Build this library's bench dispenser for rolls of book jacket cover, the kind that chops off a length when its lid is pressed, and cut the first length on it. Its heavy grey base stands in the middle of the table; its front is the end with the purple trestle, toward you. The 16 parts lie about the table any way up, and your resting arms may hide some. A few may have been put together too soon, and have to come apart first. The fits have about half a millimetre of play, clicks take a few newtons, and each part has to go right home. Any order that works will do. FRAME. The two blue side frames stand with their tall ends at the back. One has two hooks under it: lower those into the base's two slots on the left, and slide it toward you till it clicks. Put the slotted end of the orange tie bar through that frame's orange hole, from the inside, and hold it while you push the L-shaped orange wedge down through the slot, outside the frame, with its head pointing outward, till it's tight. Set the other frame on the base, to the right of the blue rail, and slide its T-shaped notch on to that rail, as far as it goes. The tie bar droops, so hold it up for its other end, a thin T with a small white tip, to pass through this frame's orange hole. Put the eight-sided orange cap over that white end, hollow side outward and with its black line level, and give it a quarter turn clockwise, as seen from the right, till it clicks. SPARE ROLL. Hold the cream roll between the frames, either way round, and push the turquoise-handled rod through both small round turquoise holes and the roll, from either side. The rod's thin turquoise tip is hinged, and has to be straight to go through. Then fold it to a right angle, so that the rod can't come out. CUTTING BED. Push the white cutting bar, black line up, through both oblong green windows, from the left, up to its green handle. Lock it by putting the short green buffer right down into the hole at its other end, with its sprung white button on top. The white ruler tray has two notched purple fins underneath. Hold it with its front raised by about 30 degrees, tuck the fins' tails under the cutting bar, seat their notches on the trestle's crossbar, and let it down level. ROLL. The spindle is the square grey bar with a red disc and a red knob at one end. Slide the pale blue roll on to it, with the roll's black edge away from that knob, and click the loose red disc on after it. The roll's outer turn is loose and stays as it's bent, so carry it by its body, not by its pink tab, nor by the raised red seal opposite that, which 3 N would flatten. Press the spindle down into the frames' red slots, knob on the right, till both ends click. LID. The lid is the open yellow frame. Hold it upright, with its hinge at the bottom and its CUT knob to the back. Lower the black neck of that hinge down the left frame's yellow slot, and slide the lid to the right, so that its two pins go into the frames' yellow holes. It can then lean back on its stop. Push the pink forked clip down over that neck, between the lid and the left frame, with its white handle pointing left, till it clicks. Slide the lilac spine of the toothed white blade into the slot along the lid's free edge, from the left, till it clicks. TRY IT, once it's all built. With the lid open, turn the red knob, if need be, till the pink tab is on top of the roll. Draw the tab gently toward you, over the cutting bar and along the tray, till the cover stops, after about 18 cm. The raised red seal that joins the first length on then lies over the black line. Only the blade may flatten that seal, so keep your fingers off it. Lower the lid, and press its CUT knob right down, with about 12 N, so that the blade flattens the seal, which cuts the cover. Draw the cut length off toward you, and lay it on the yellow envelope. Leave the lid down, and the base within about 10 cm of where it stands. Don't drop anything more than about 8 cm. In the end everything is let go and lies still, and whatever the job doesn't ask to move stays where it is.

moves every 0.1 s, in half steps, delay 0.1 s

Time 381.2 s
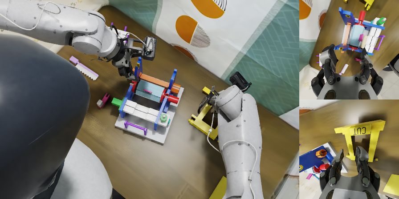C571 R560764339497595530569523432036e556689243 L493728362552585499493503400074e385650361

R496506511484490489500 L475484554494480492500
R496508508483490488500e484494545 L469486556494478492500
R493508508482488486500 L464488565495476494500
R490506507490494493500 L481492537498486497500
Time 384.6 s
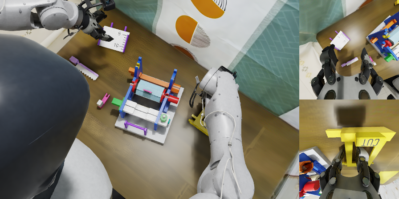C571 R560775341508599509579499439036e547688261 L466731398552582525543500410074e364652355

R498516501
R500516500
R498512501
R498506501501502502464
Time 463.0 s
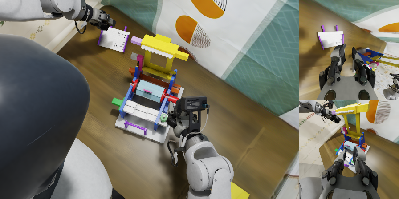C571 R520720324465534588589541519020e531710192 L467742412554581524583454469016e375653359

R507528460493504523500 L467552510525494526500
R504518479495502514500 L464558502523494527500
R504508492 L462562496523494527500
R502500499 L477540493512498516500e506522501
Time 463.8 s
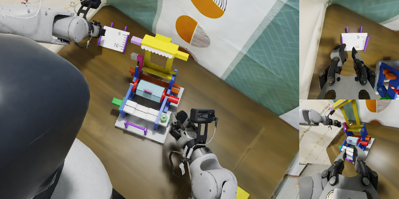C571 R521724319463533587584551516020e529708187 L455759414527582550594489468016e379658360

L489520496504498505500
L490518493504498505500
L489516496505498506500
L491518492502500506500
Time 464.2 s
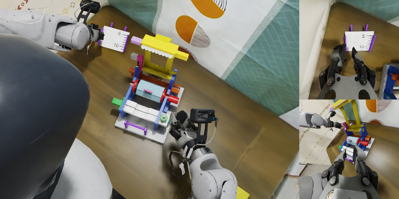C571 R521724319463533587584551516020e529708187 L453762414522581554595495469016e380660360

L491516494504500505500
L489516498504498505500
L488516497504498505500
L490514497
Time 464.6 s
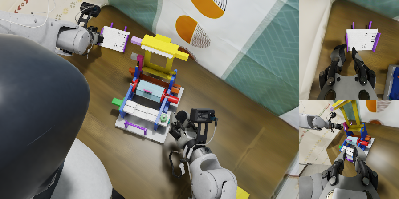C571 R521724319463533587584551516020e529708187 L451764414519580557595499469016e381662360

L494510495
L496506498e507496502
Le507494502
hold
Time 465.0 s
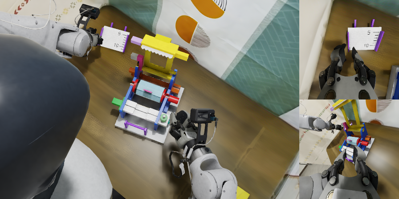C571 R521724319463533587584551516020e529708187 L451766413519580557595500469016e382662360

hold
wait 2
L503512510
L504522519
L501522514
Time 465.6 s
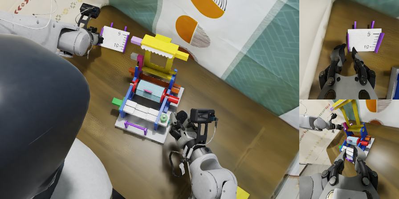C571 R521724319463533587584551516020e529708187 L451767416519580557595499469016e384663360

L500520510
L502518509
L502518509
L502516506
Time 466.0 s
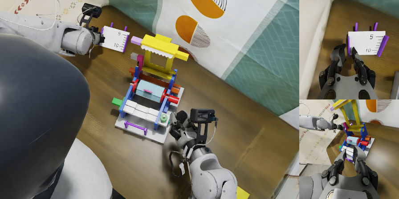C571 R521724319463533587584551516020e529708187 L452771418519580557595499469016e387665360

L502514506
L502514506
L500514507
L501510504
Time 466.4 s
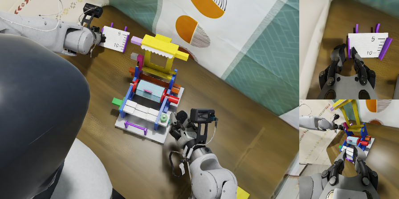C571 R521724319463533587584551516020e529708187 L452773420519580557595499469016e388666360

L500506500498500501484
L500502497498500501484
L499502498500502500495
L499502498
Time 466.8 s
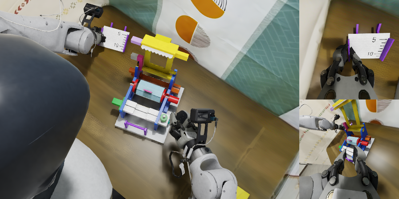C571 R521724319463533587584551516020e529708187 L453774420519580557595499469004e389667360

hold
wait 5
R482500513 L500488500
R462500526 L500474500
R442496536 L502456493500500497497
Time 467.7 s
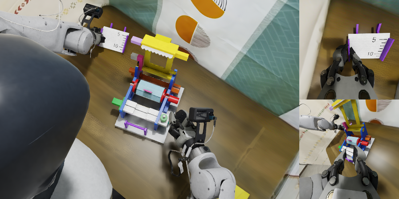C571 R518725321464534587585551515020e528710189 L452772419519581556595500469004e387665360

R436494541 L505446486501500494497
R441492537 L505452484500500493497
R441492537 L507452470499500488497
R439494541 L505452451498500484497
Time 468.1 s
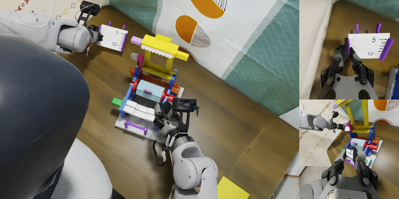C571 R507725329464534587585551515020e526715196 L451763414522580556595496469004e380660360

R437492540 L506456448498502484497
R441492537 L507458447498502484497
R442496539 L508456444498500481497
R442496539 L508456441497500480497
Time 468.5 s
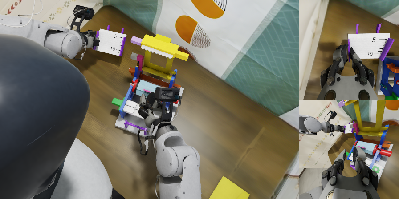C571 R495724337464534587585551516020e522720204 L452755402532578554593484468004e370658357

R450494533 L511458442496502478497
R459494526 L517458440496502478497
R465496524 L515460441496500478497
R478498514 L519462438495502476497
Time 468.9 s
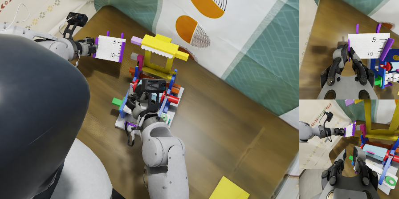C571 R487724342463533587584551516020e519723210 L454747390544574551590469468004e361656353

R491498504 L520464440495502476497
L521466444495502476497
L525466443496502475497
L527466442495500474497
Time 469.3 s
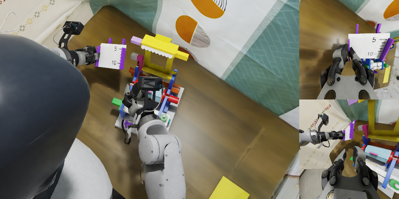C571 R486724343463533587584551516020e518723212 L458741378557567548582453468004e355657350

L524472449495502476497
L528476454496502475497
L535476453495502474497
L527484459496502481497
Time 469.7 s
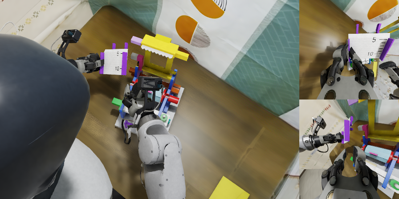C571 R486724343463533587584551516020e518723212 L464735367569556545571437470004e353658349

L528488471497502482497
L532490476496502481497
L530494480497502482497
L525496486499502486497
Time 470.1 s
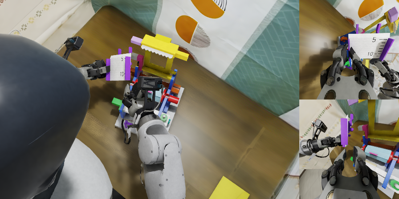C571 R486724343463533587584551516020e518723212 L469733362576548543562427471004e355660350

L517496492500500493497
L515498496500500493497
L518496497500500493497
L516498498500500493497
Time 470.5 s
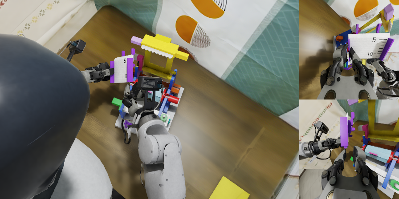C571 R486724343463533587584551516020e518723212 L472733360579545542558424471004e358662351

L516494498498500491497
L514496499500500493497
L516496498500502493497
L513496500
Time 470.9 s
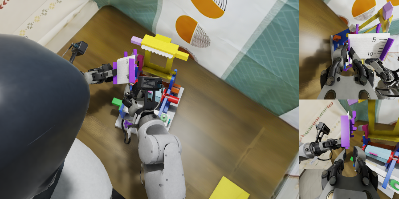C571 R486724343463533587584551516020e518723212 L474733359582541541554421472004e359664352

L505498504
L502496503
L504496502
L504496502
L502496503
L502498503
hold
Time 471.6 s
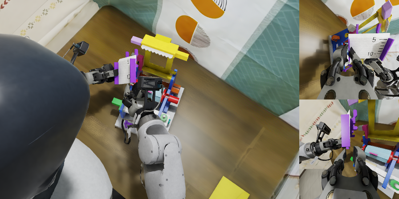C571 R486724343463533587584551516020e518723212 L475733359582540541553420472004e360664352

hold
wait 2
R495506516500498500500
R489510528
R491508524
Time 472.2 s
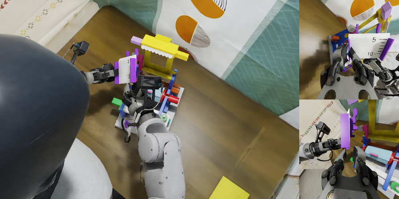C571 R485725345463533587584551517020e517724214 L475733359582540541553420472004e360664352

R490504520
R492506519
R490504517
R494504515
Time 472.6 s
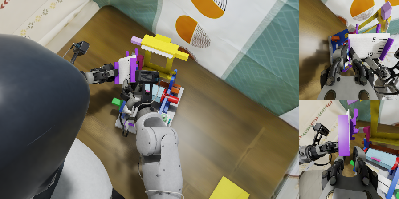C571 R483727349462533587584551517020e516725218 L475733359582540541553420472004e360664352

R492504513501498502500
R496502508
R496502508
R493502510
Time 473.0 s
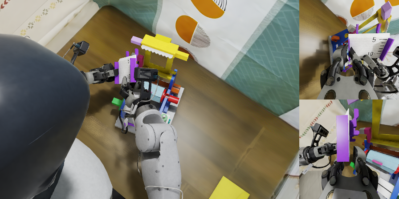C571 R482727351462533586584552518020e516725220 L475733359582540541553420472004e360664352

R494502509
R498500504500500500480
R498500501500500500480
R497500500500500500491
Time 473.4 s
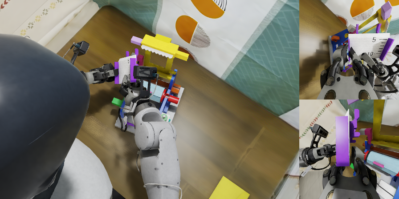C571 R482728353462533586584552518005e515725221 L475733359582540541553420472004e360664352

hold
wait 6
L500500500500498500514
L500500500500498500509
L500500497500500500506
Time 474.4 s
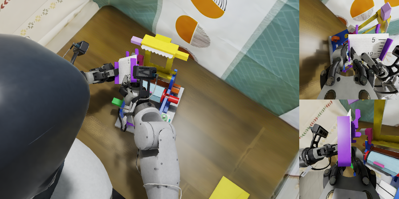C571 R482728352462533586584552518005e515725221 L475732360582540542553420472013e360664352

hold
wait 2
L487494492
L475488487
L456482481
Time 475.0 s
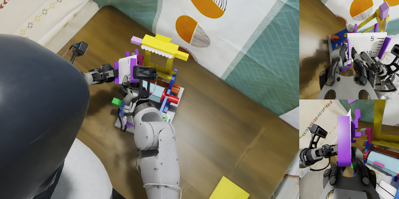C571 R482728352462533586584552518005e515725221 L473731358582540541553420472013e357663350

L443474475
R512494483496502508497 L457502467
R522490466492504516497 L475532461498500501500
R533490455490508520497 L484552449490506503500
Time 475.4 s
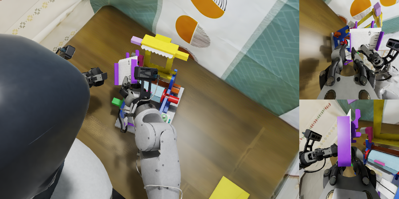C571 R482727350461533586581556516005e515725219 L465730353582539542553420471013e351661347

R533492447487510522497 L483556450484508502500
R526496458490508517497 L486542465488506501500
R523498457490508520497 L485540466482512503500
R526500448483510528497 L485542461473518501500
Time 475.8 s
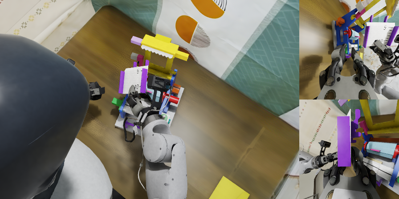C571 R488725340460533586571570506005e514724209 L463740341585545529552417477013e352664347

R525500446483512530497 L481544469471516502500
R519502448485512529497 L481542469472516503500
R513510450485512529497 L486534475477514503500
R509512453483512530497 L490528483481510502500
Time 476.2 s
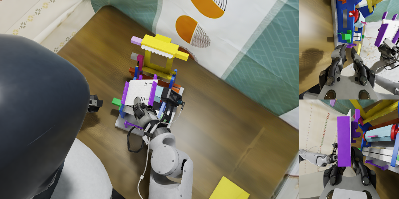C571 R492725330460535585554584491005e509723200 L460749334586550508550414489013e351663346

R505514454483512530497 L495514494491506502500
R502512456485512529497 L498506501
R499514458483510530497 L500500503
R498516461483510530497 L500500503
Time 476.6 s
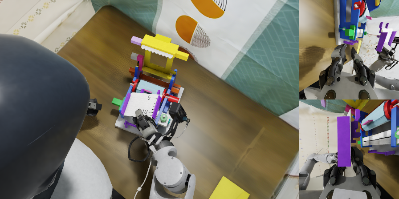C571 R492727321458536583533592477005e502721193 L459750333586551504551414491013e351663346

R495518464483512530497e448490474
R489522466484512532497e443488475
R483524470484512532497
R479530473483512530497
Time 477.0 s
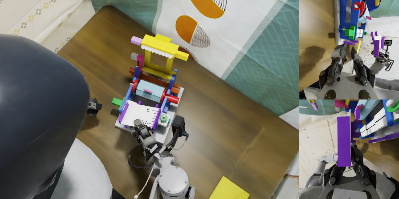C571 R489731314457536582509593464005e493719188 L459750333586551504551414491013e351663346

R476530478485512529497
R475530484487510525497
R480526487490508520497
R484522492494504515497
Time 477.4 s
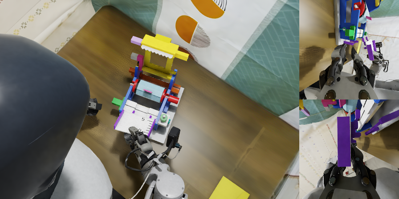C571 R485736310456536582491589456005e485716185 L459750333586551504551414491013e351663346

R488522497494504509497
R489518498496502508497
R490516497496502508497
R493514498496502505497
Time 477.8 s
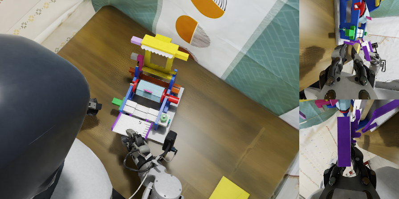C571 R483740310455536582485587453005e482716185 L459750333586551504551414491013e351663346

R496512501
R498514501
R498514501
R498508501
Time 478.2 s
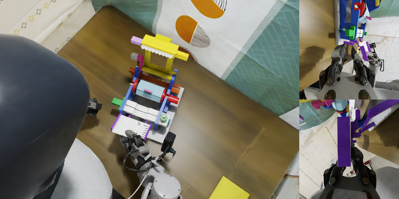C571 R482742310455536582484586453005e481716185 L459750333586551504551414491013e351663346

hold
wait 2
R502506503
R504512505501502502497
R504514505
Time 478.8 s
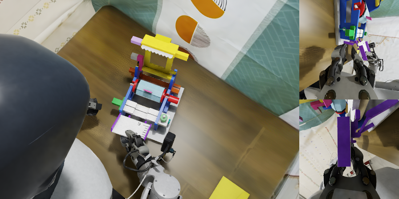C571 R482743310455536582483587453005e481716186 L459750333586551504551414491013e351663346

R504516505500502503497
R503514508
R504512509
R502506506
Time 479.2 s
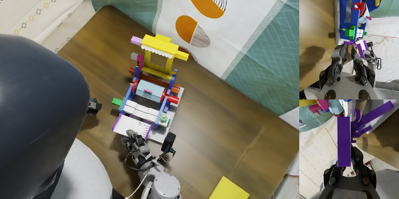C571 R483746312456536582482586453005e481717187 L459750333586551504551414491013e351663346

R502506506
R503508508
R503506508
R502504509
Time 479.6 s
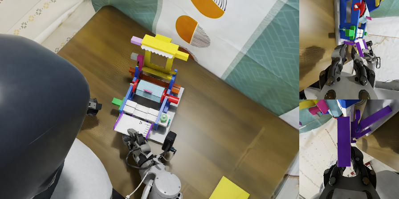C571 R484748313456536582482586453005e482718188 L459750333586551504551414491013e351663346

R503506510
R503504508
hold
hold
